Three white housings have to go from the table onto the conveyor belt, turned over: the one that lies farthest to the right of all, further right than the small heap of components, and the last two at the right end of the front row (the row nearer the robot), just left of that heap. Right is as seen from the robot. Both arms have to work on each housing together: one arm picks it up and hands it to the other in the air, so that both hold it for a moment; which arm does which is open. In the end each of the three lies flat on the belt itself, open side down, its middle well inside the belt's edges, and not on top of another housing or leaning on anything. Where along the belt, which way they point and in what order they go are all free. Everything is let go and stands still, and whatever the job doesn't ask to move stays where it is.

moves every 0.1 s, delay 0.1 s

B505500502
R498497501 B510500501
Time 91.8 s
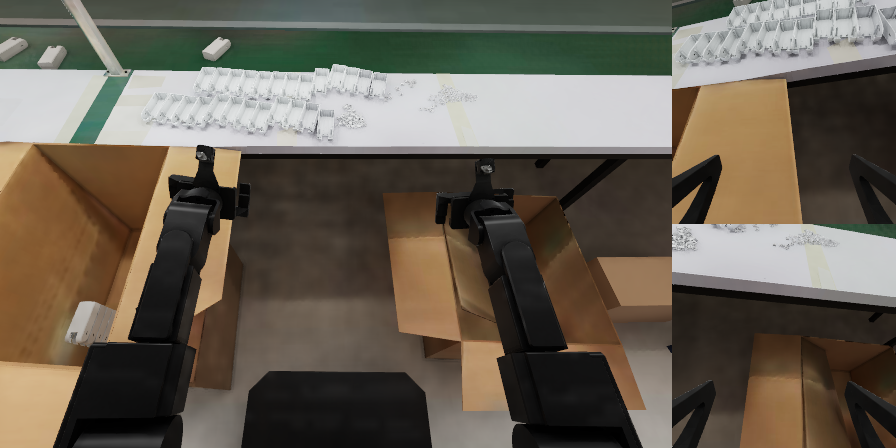C559 R573632347506555584599488501099e581606231 L440628350492553584598517498099e433605233

R498496501 L498501499 B515500500
R498496501 L498501500 B518500500
R498496501 L499501500 B520500500
R498496501 L499502500 B520500500
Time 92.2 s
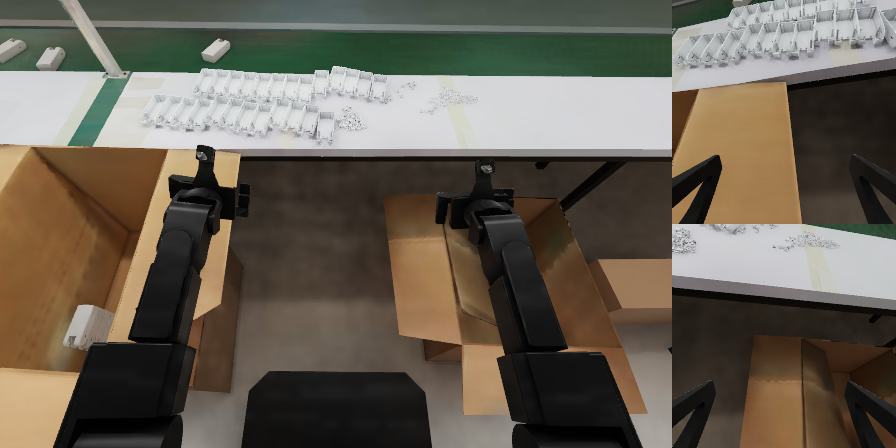C560 R571632350506555584599488501099e578607233 L438629353492554584598517498099e431606236

R498496501 L498501500 B520500500
R499497500 L498501500 B520500500
R499498500 B520500500
B520500500
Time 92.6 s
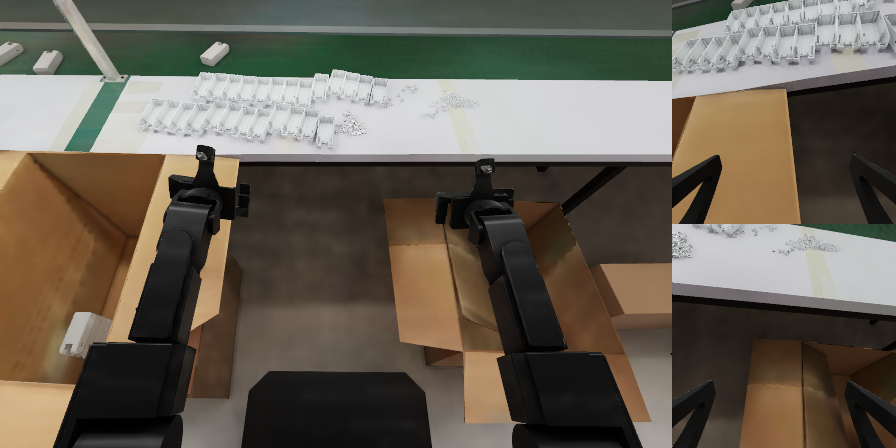C559 R574634353507555584599488500099e580608235 L441630356493554584598517497099e433607239

B520500500
B520500500
B520500500
B520500500
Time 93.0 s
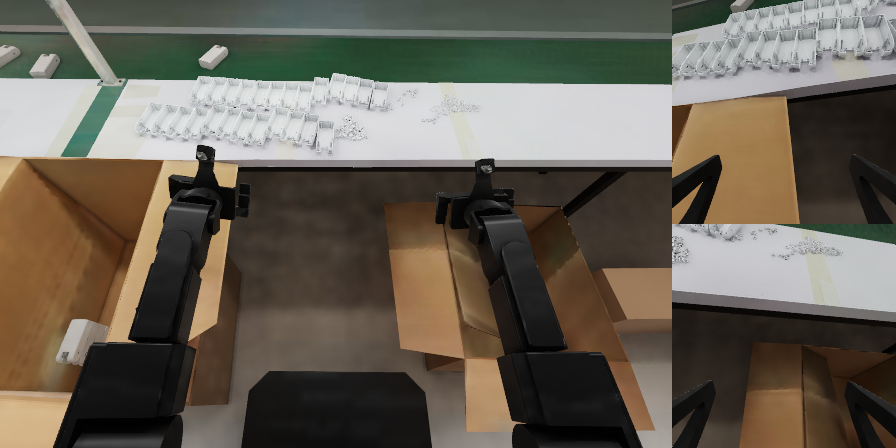C559 R572633349507555583599488499099e578608232 L440630354493554584598517497099e431607237

B520500500
B520500500
B520500500
B520500500
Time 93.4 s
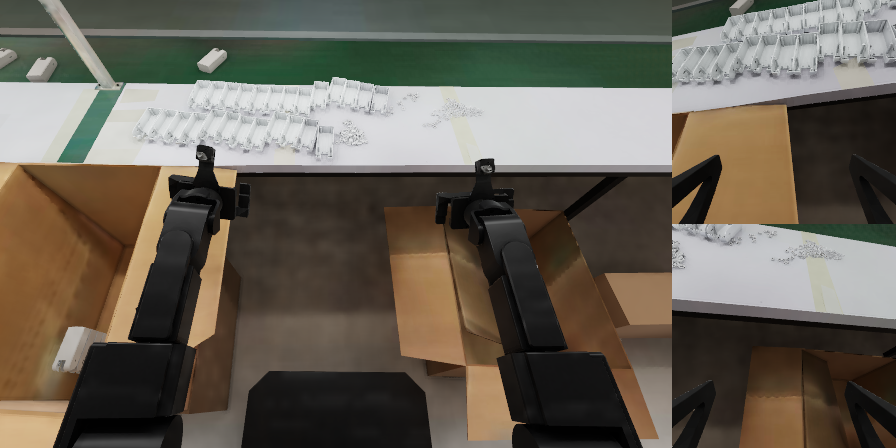C560 R572634349505555584599488502099e581608232 L439631350491554584598517499099e433608233

B520500500
B520500500
B520500500
B520500500
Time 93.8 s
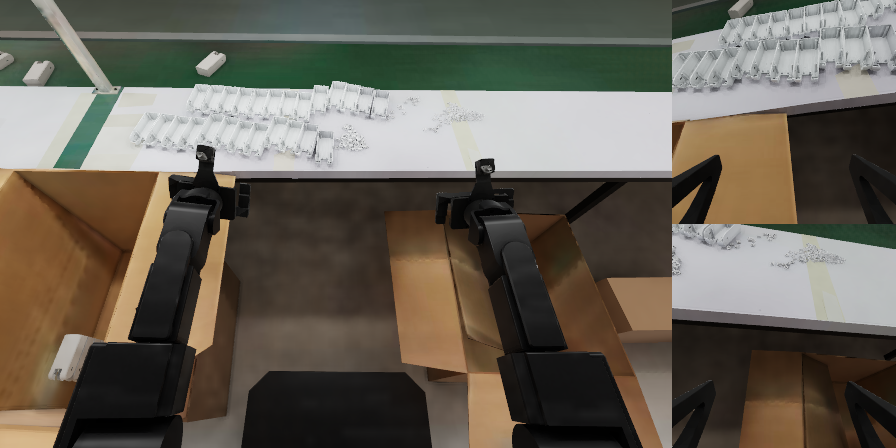C560 R571633349506555584599488501099e579607231 L439629351492554584598517499099e432607234

B520500500
B520500500
B520500500
B520500500
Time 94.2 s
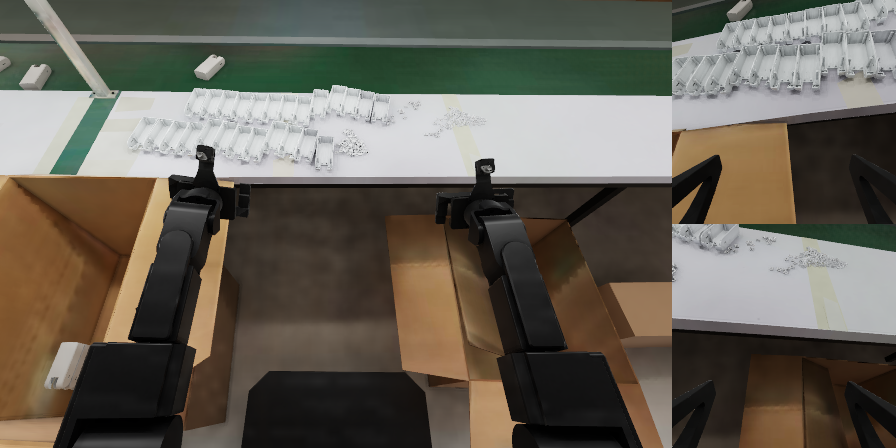C560 R573634347507555584599488500099e580608229 L440630350493554584598517498099e432607233

B520500500
B520500500
B520500500
B520500500
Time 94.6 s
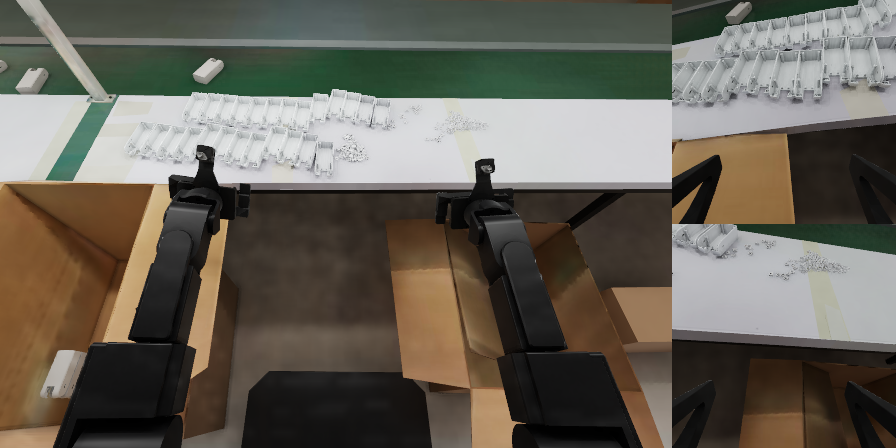C560 R574634349505555584599488502099e583608232 L441630350491554584598517499099e435607233

B520500500
B520500500
B520500500
B520500500
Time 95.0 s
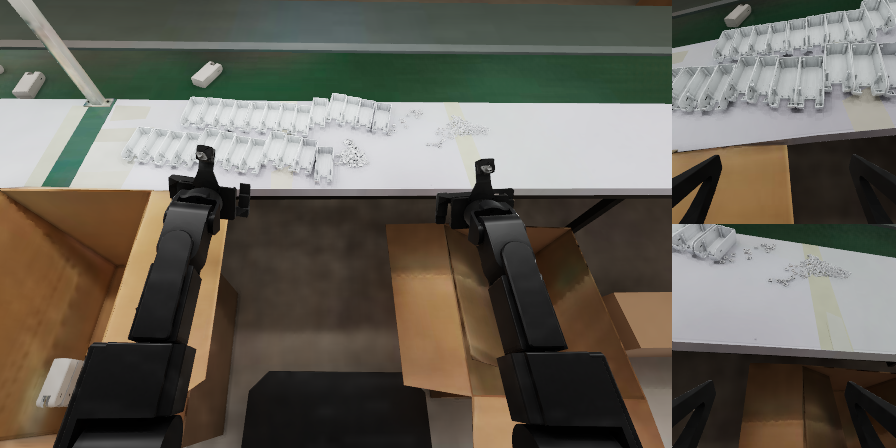C560 R574634347506555584599488500099e581608230 L441630350492554584598517498099e433608233

B520500500
B520500500
B520500500
B520500500
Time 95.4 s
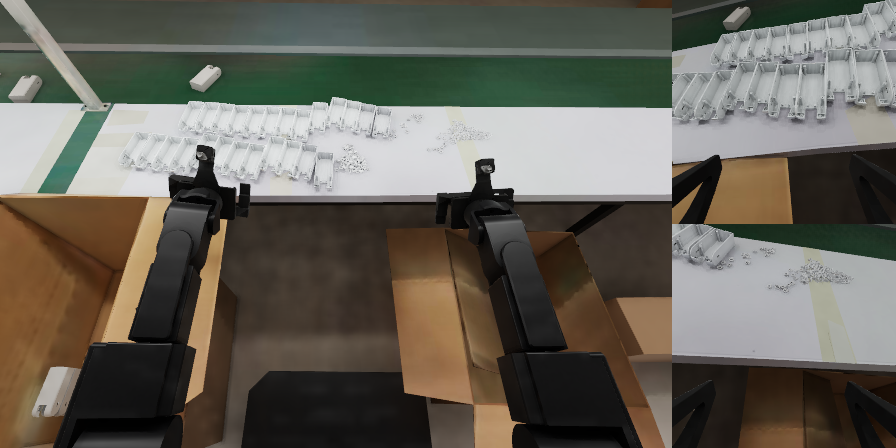C560 R573638348505555584599488502099e581612230 L440634349491554584598517499099e434611232

B520500500
B520500500
B520500500
B520500500
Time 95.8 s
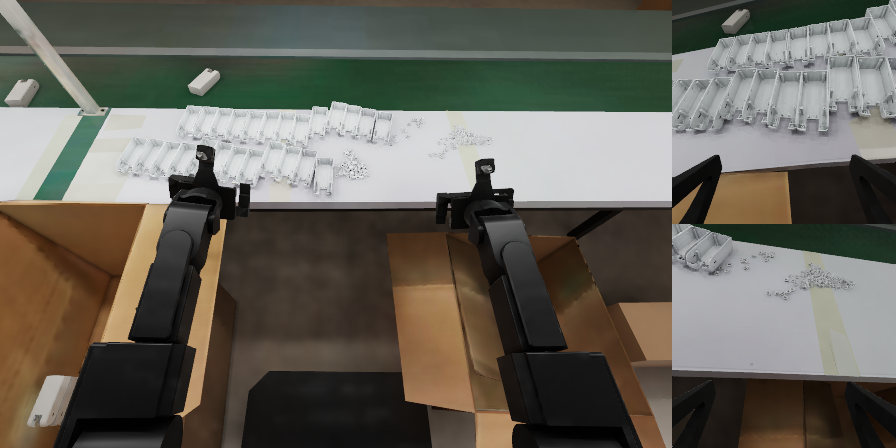C560 R574633349506555584599488501099e582607232 L441630351492554584598517499099e434607234

B520500500
B520500500
B520500500
B520500500
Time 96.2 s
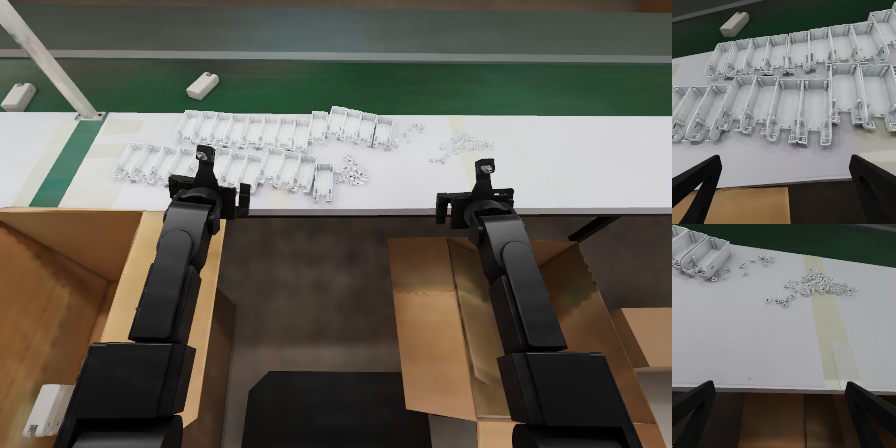C559 R571632350506555584599488501099e579606233 L439629352492554584598517499099e432606235

B520500500
B520500500
B520500500
B520500500
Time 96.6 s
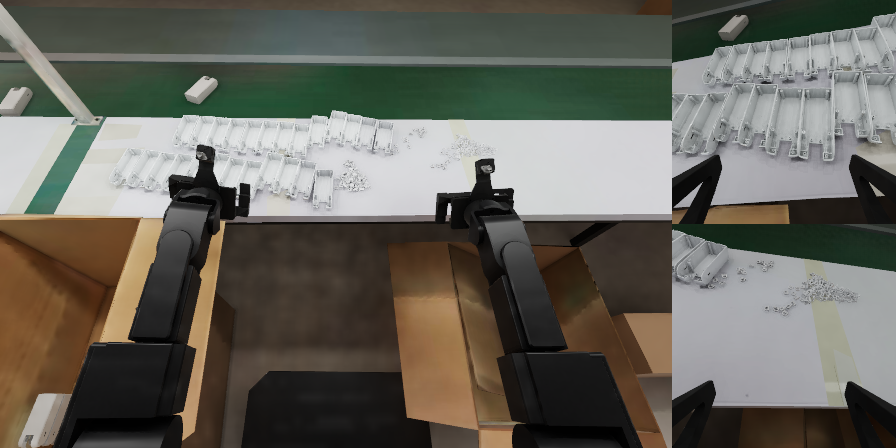C559 R570630350506555584599488501099e578605232 L437627352492553584598517498099e430604235

B520500500
B520500500
B520500500
B520500500
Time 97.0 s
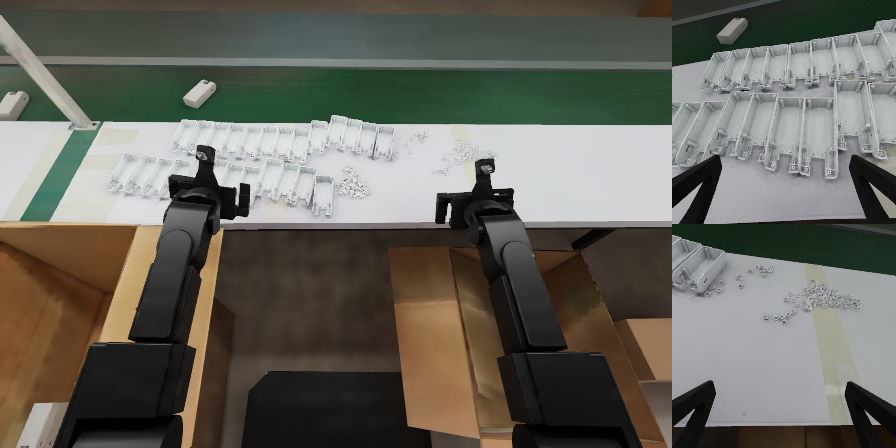C559 R573632351507555583599488500099e579606233 L440629355493553584598517497099e432606238

B520500500
B520500500
B520500500
B520500500
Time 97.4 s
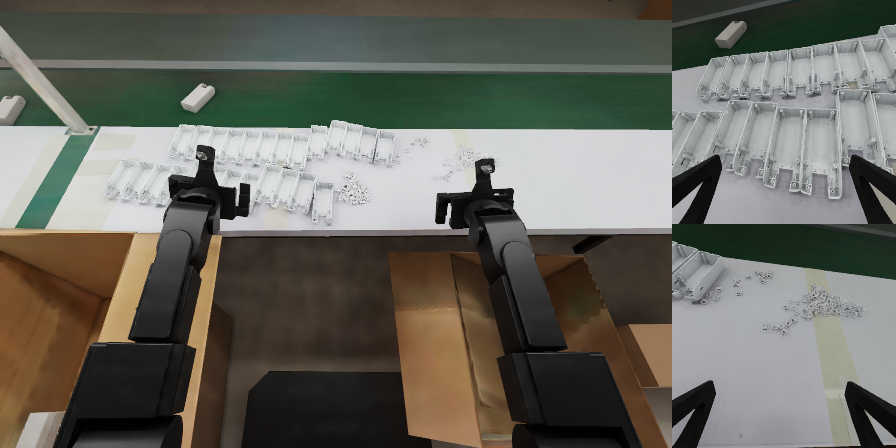C560 R575632348507555584599488500099e582606231 L442629351492553584598517498099e434606234

B520500500
B520500500
B520500500
B520500500
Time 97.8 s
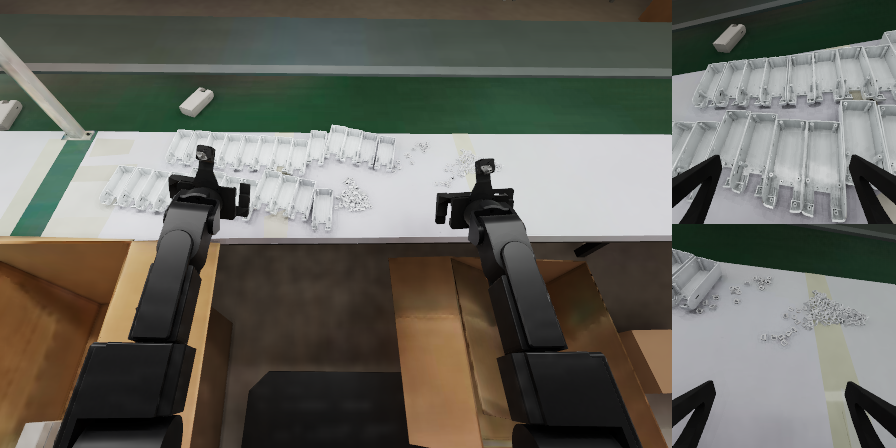C559 R574633350506555584599488501099e582607233 L442630353492553584598517498099e435607236

B520500500
B520500500
B520500500
B520500500
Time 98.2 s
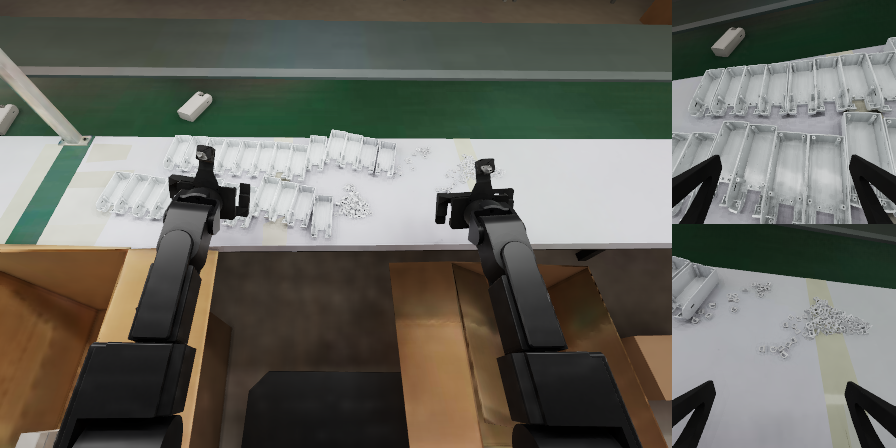C560 R574636348507555584599488500099e580610231 L441632352493554584598517497099e432609235

B520500500
B520500500
B520500500
B520500500
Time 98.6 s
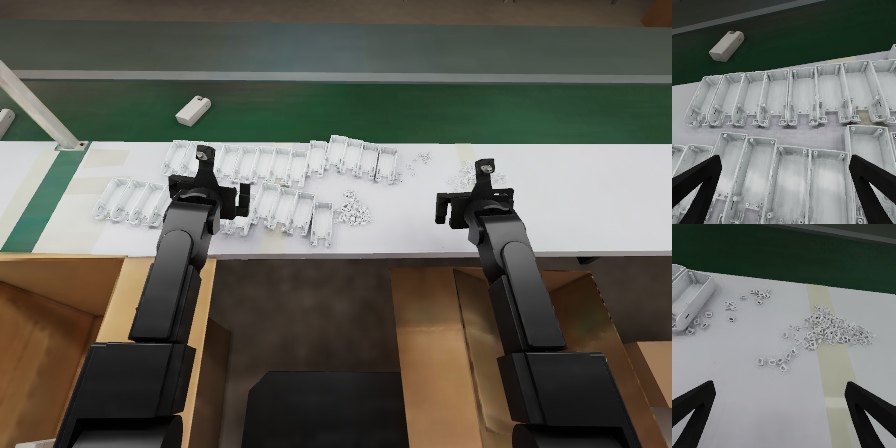C560 R569634350505555584599488502099e578608232 L437631351491554584598517499099e430608234

B520500500
B520500500
B520500500
B520500500
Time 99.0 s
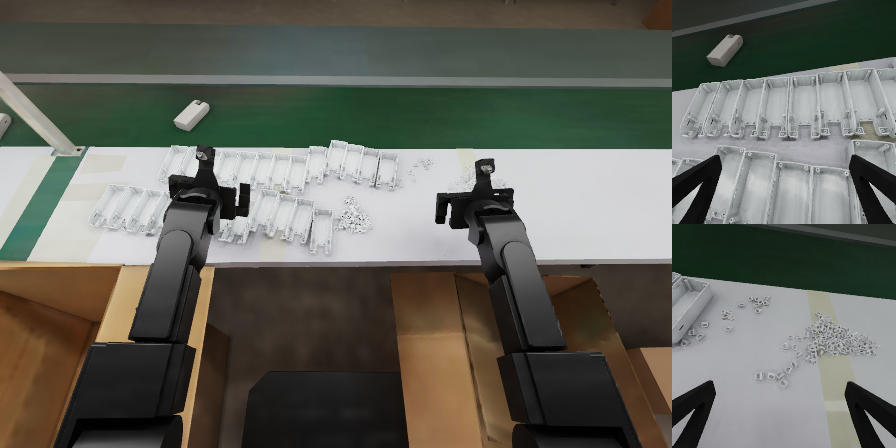C559 R573636350505555584599488502099e581610233 L440632352491554584598517499099e434609235

B520500500
B520500500
B520500500
B520500500
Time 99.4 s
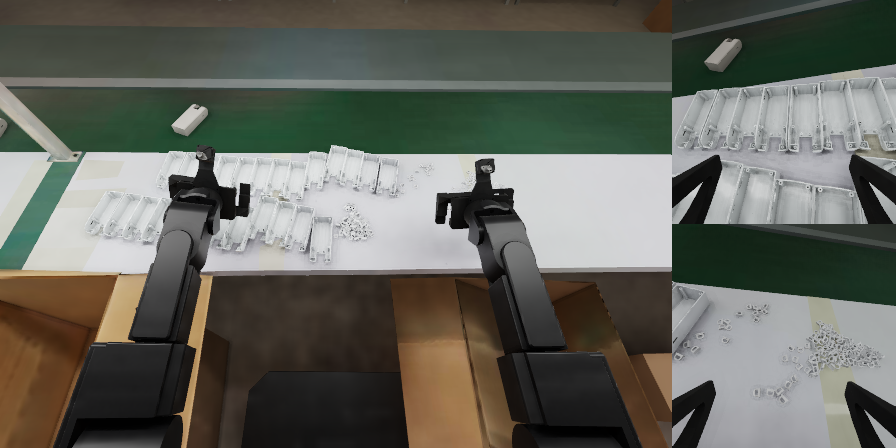C560 R573632349506555584599488501099e581606231 L440629351492554584598517498099e433606234

B520500500
B520500500
B520500500
B520500500
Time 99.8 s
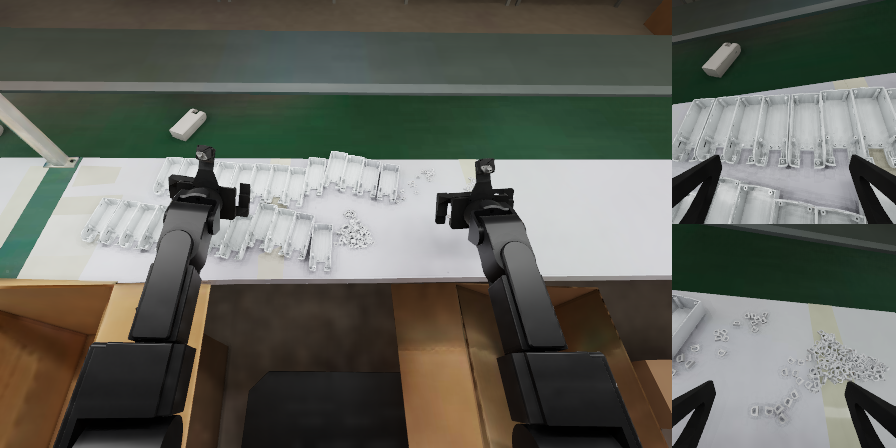C559 R574634349506555584599488501099e581608232 L441630352492554584598517498099e434608234

B520500500
B520500500
B520500500
B520500500
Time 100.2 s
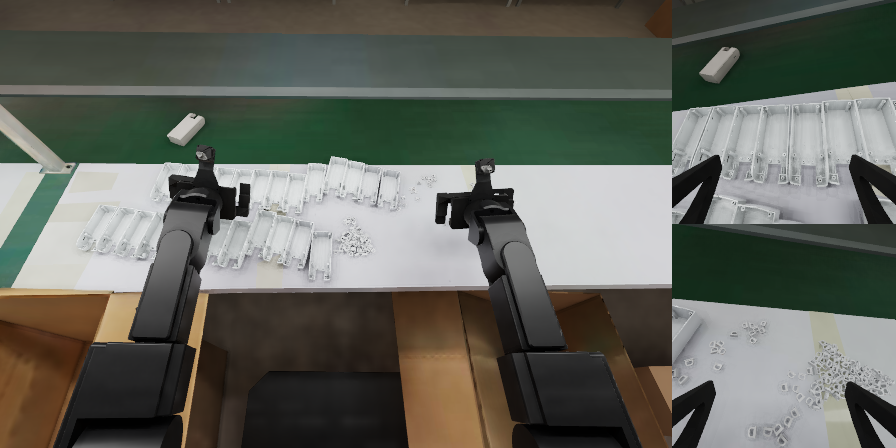C560 R572637347506555584599488501099e580611230 L440634350492554584598517498099e432611233

B520500500
B520500500
B520500500
B520500500
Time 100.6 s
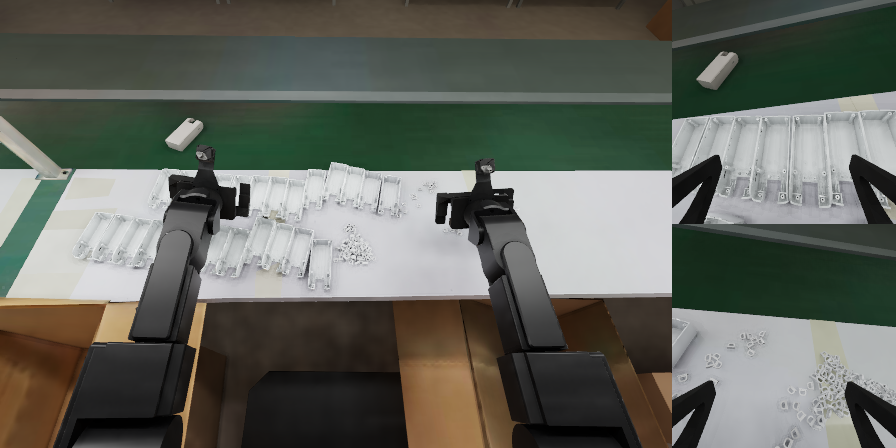C560 R572634349506555584599488501099e580608232 L440630351492554584598517498099e433607234

B520500500
B520500500
B520500500
B520500500
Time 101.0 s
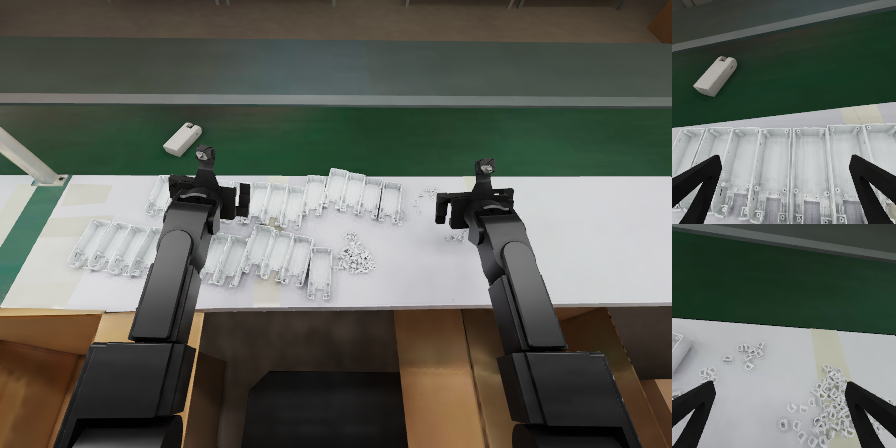C559 R573632349506555584599488501099e581606232 L440629352492554584598517498099e433606234

B520500500
B520500500
B520500500
B520500500
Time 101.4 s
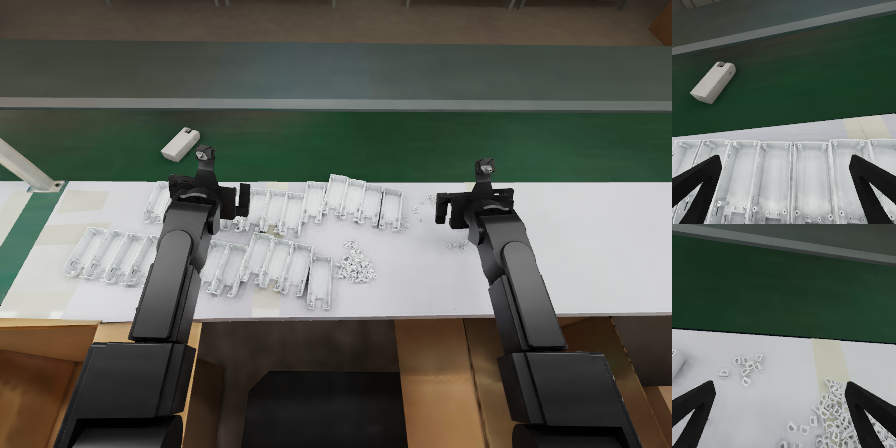C559 R573632351506555584599488501099e580606233 L440629353492554584598517498099e433606236

B520500500
B520500500
B520500500
B521500500
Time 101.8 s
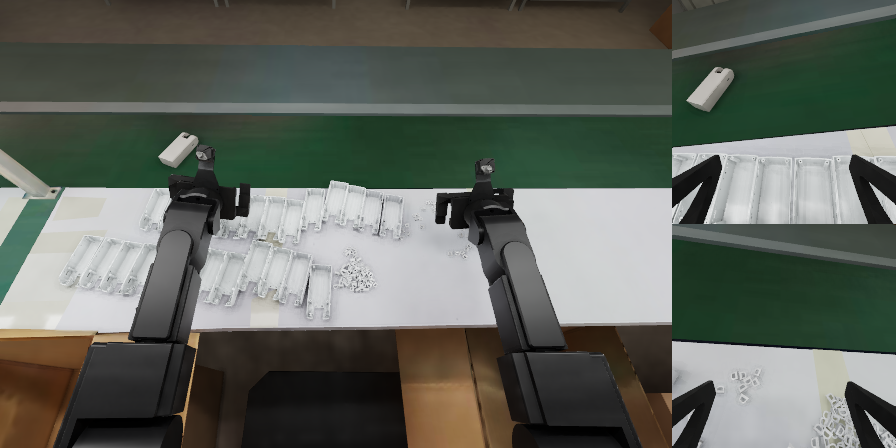C559 R572631352506555584599488500099e580605235 L440627355492554584598517498099e432604238

B521500500
B520500500
B520500500
B520500500
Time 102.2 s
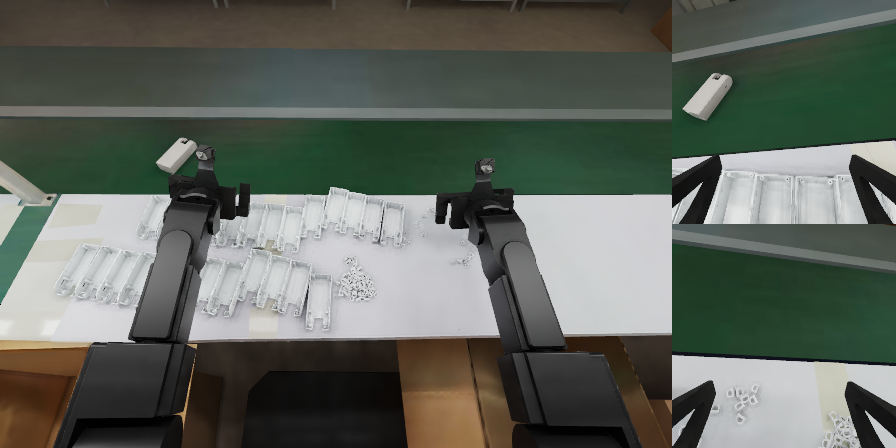C559 R573637352506555584599488501099e581611235 L440633354492554584598517499099e433610237

B520500500
B520500500
B520500499
B520500500
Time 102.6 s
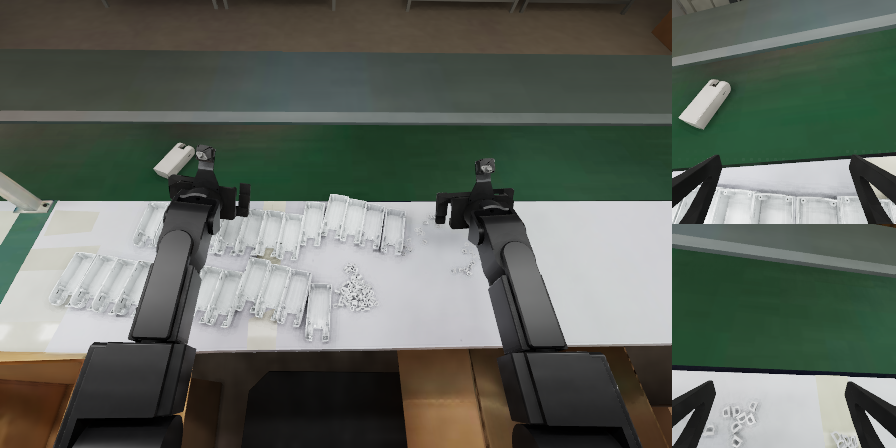C559 R574636353506555584599488501099e581610236 L441633356492554584598517498099e434610238

B520500500
B520500500
B520500500
B515500500
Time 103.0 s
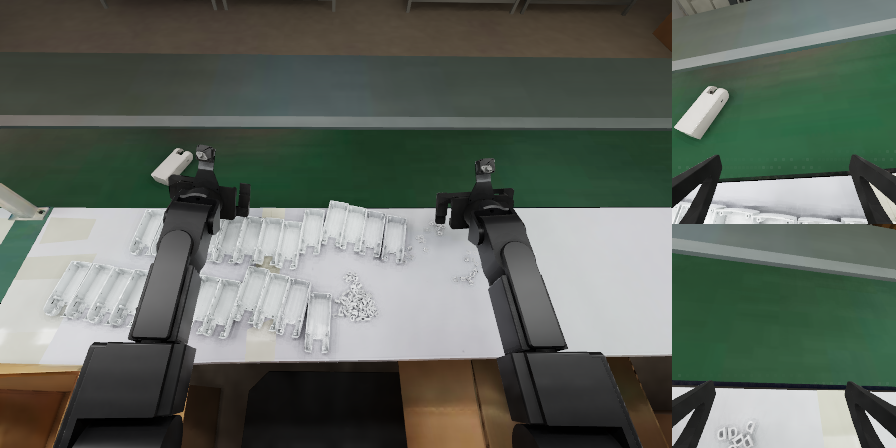C560 R571632347506555584599488501099e579606230 L438629350492554584598517498099e431606232

B510500500
B506500500
hold
hold
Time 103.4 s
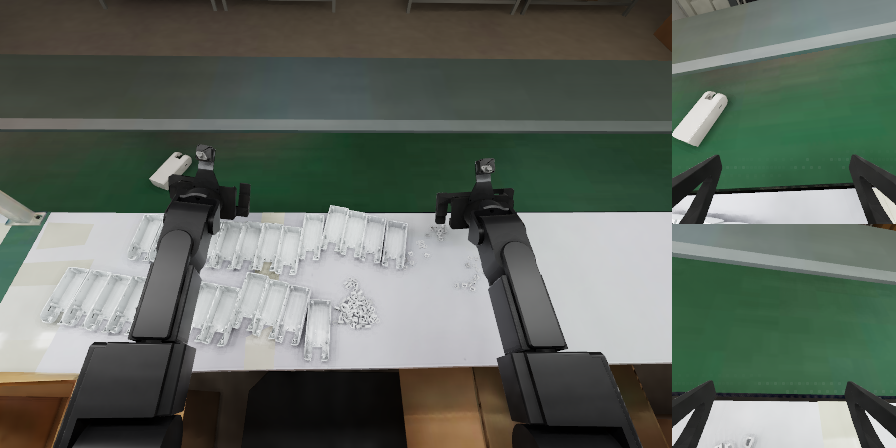C559 R574634347508555583599488499099e579608230 L441630352494553584598517496099e432608235

hold
hold
L504500495499500500460
L508499490498500499460
L516497481497500499460
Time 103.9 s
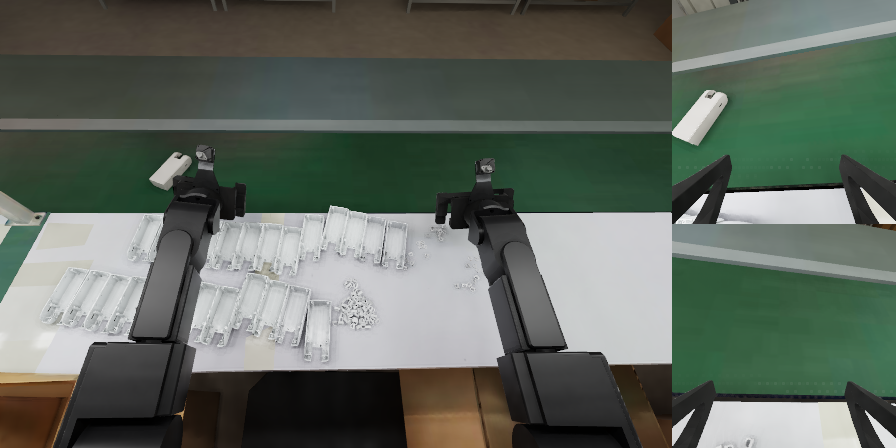C559 R574634347508555583599488499099e579608230 L441631351493555583598517497063e433608234

L526498472496500498463
L529498476497502497478
L531496477498502497494
L527494475497501498500
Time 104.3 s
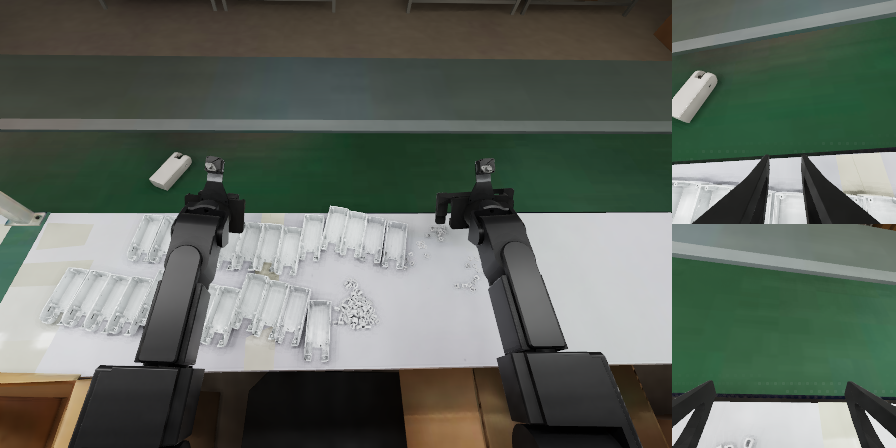C559 R574634347508555583599488499099e579608230 L447631342493560579599516497025e436609227

L533496470496501497500
L526496479498501498500
L526494480498501497500
L526494475496501498500
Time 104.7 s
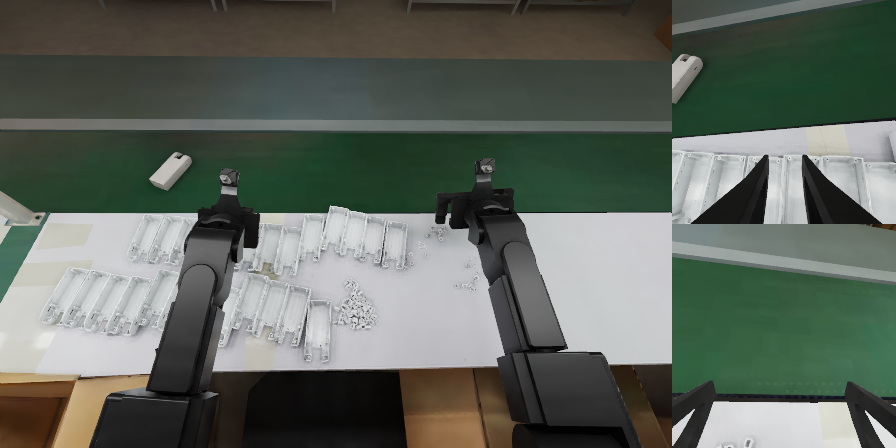C559 R574634347508555583599488499099e579608230 L455631333494565575599514496025e441610221

L533495469496501497500
L526496478498501497500
L524495479498501497500
L525495475496500498500e506498485
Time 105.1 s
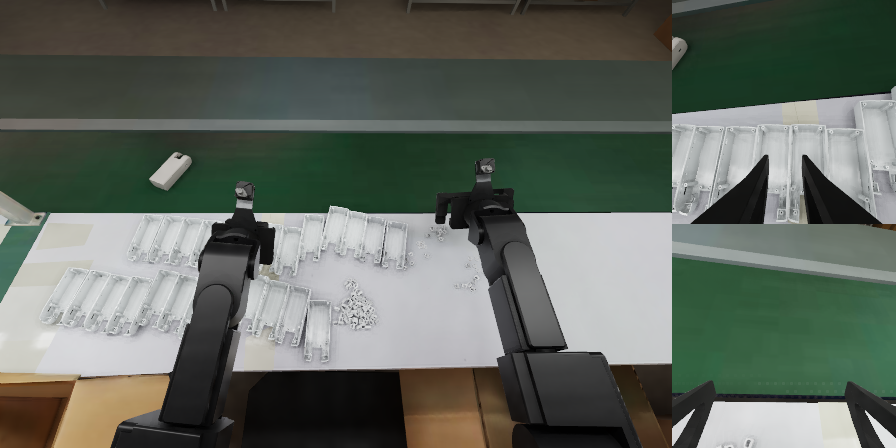C559 R574634347508555583599488499099e579608230 L463630324495570572599513495025e445610214

L532496469495501496500e508498481
L526495479498502497500
L522494479498500498500
L527495474496500497500e508498486
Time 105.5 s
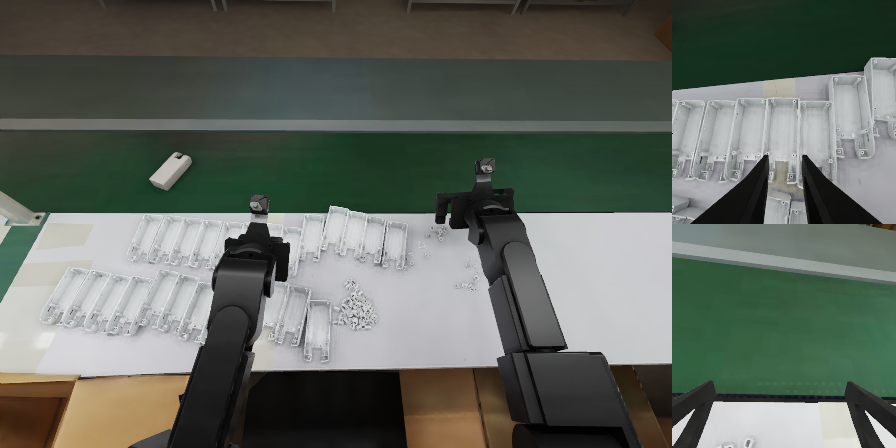C559 R574634347508555583599488499099e579608230 L471630314495574567599511495025e447610209

L533496469496501495500e507497483
L524495479498503498500
L520495479497501498500
L525494475496500497500
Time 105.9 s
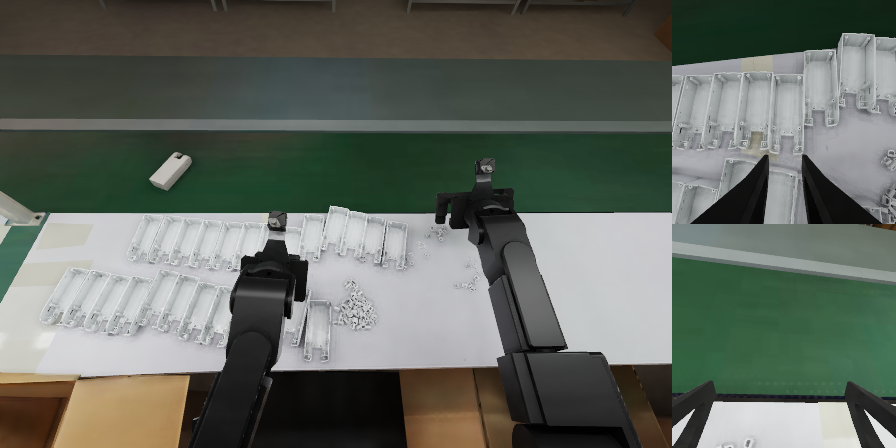C559 R574634347508555583599488499099e579608230 L478630305497578563599509493025e450609205

L533495469495500495500e510496486
L525495478497500496500e499498494
L522494481498502499500
L519496475496501500500
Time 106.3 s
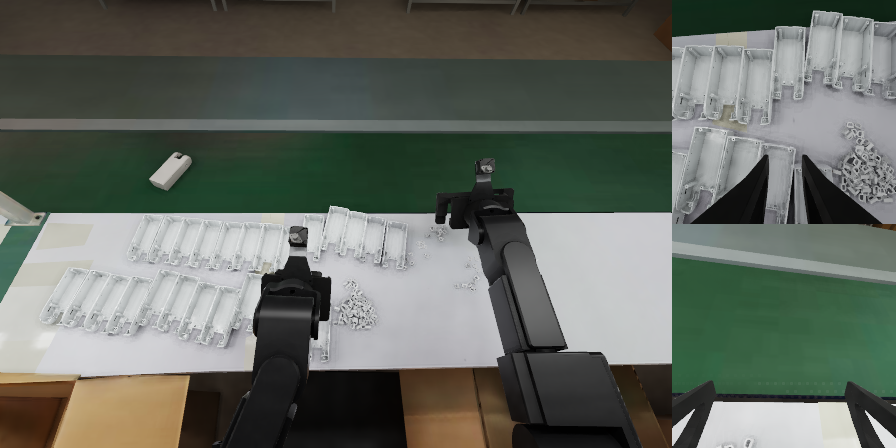C559 R574634347508555583599488499099e579608230 L488629296499581558600505494025e454608200

L527498467495501497500
L523495478497501496500e502498493
Re500500500 L513495491499500496500e489502508
L512499492500502499500
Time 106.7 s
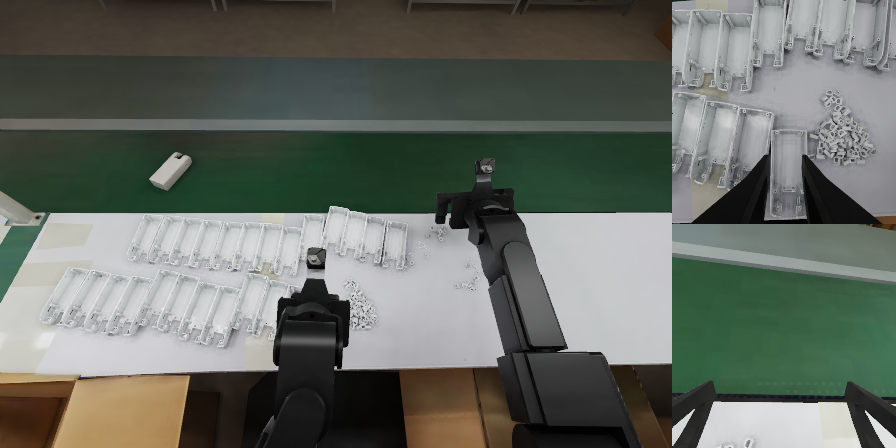C559 R574634347508555583599488499099e579608230 L495630287502585553600501494025e455607197

Re500500500 L507501492e491501505
L514505485497501499500
Re500499500 L509504490e492500503
L508506489
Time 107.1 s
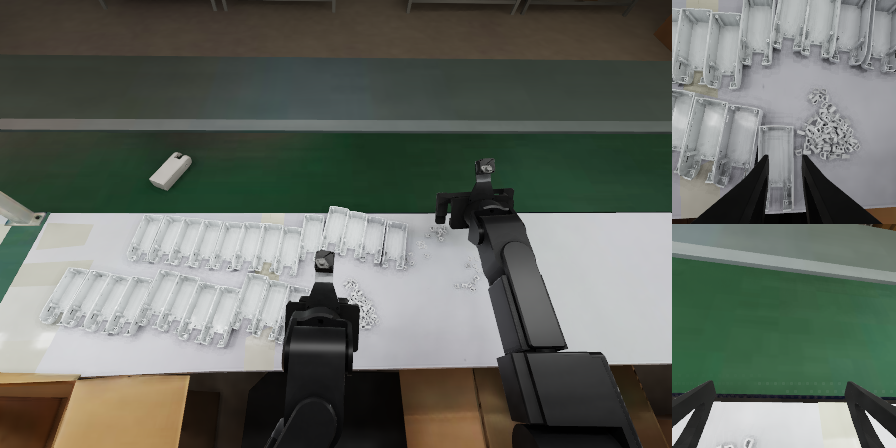C559 R574634347508555583599488499099e579608230 L499630284503586552600499495025e453607199

L506512492499502501500
L503516495
L503518495e490501506
L502515495498501500500e489501507
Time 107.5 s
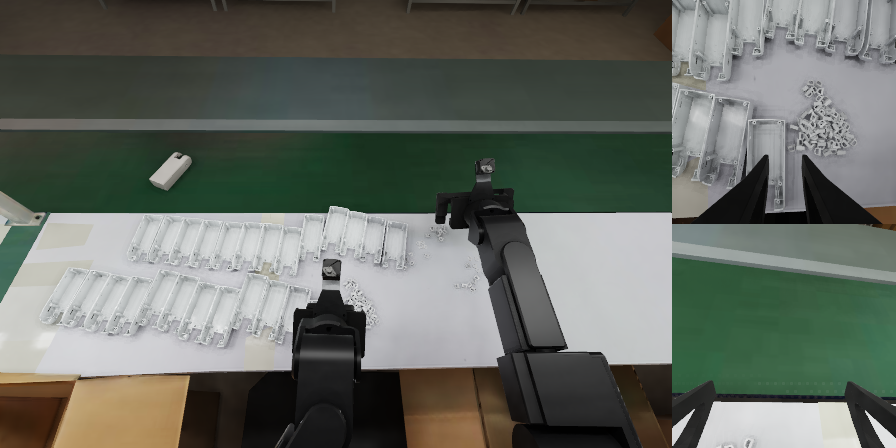C559 R574634347508555583599488499099e579608230 L501634282503586551600499496025e453608200

L501509498499503502500
L499506500
L500507500
L500508500e491501508
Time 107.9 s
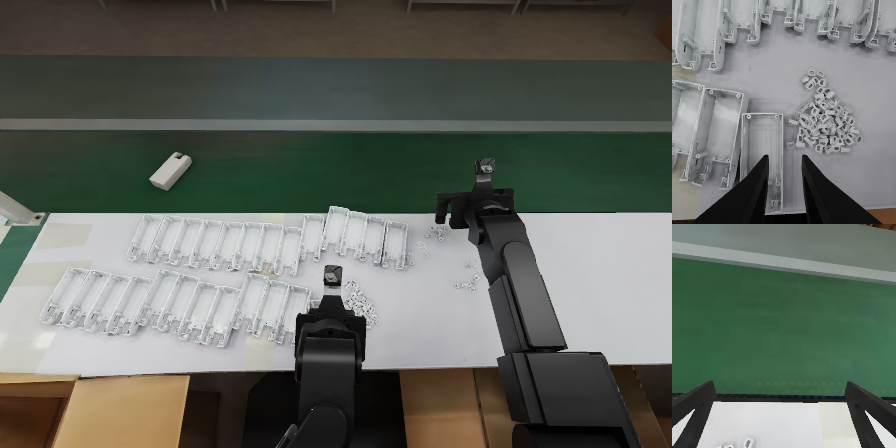C559 R574634347508555583599488499099e579608230 L501637282503586551600500494025e450608201

L499509500e489501510
L499508502
L499506499
L500503498
